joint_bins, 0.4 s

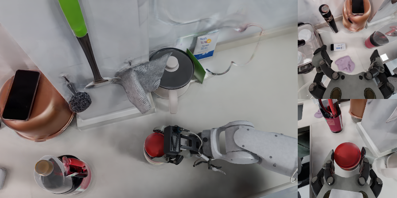R joints -35 -24 13 -113 -34 -20 7, 376 -69 156, 31 86 -41, 94 -34 0, 78. L joints 101 -53 -144 -121 12 -31 -81, 355 446 303, 74 -30 -60, -38 -93 -1, 121. Camera 234 -10 866, 38 -11 -92, -28 -96 0

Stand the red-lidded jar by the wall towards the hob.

128 128 128 128 128 129 127 79 128 128 128 128 128 128 128 255
